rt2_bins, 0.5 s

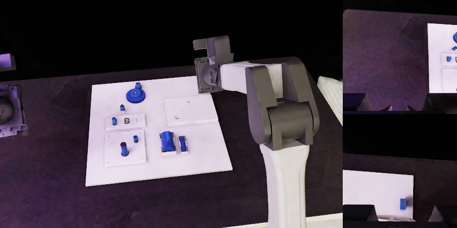R 564 -261 55, 77 0 -64, -1 -100 -1, 26. L 378 227 192, 64 0 -77, 0 -100 0, 25. Camera -128 -10 731, 67 -14 -73, -21 -98 -1

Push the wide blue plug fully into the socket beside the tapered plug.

0 129 128 127 127 127 127 163 128 128 128 128 128 128 169
